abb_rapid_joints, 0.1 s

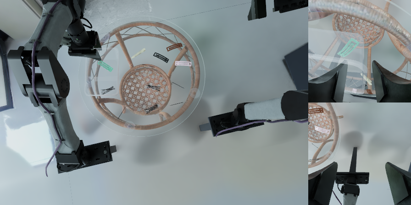R joints -10 86 110 -88 -4 -11, 273 -352 314, 45 0 -89, 3 -100 2, 87. L joints -14 134 114 -80 0 -93, 392 174 52, -17 4 -98, 97 -19 -17, 44. Camera 9 27 784, 18 -4 -98, -23 -97 0
T_ROB_R: MoveAbsJ [-10.2,86.1,110.5,-88.0,-4.5,-10.7], vmax, fine, tool0;
T_ROB_R: g_MoveTo 87.0;
T_ROB_L: MoveAbsJ [-14.0,133.8,114.0,-80.3,0.1,-92.9], vmax, fine, tool0;
T_ROB_L: g_MoveTo 44.0;

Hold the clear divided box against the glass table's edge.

T_ROB_L: MoveAbsJ [-14.0,132.6,112.3,-77.9,0.0,-92.0], vmax, fine, tool0;
T_ROB_L: g_MoveTo 43.7;
